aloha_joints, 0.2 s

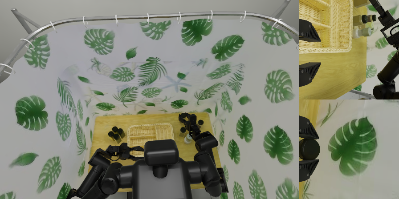R joints 17 -20 -14 -146 -32 62 -4, 470 -260 134, 86 16 -48, 18 -98 -1, 45. L joints 44 47 16 -148 16 19 -64, 180 87 129, 1 -87 -50, -100 0 0, 45. Camera -104 44 1245, 56 -3 -83, -7 -100 -2
[0.776, 0.821, 0.288, -2.579, 0.282, 0.332, -1.118, 0.42, 0.291, -0.346, -0.246, -2.547, -0.566, 1.088, -0.066, 0.41]

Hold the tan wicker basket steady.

[0.776, 0.821, 0.288, -2.579, 0.282, 0.332, -1.118, 0.41, 0.161, -0.312, -0.330, -2.643, -0.664, 1.301, -0.101, 0.28]
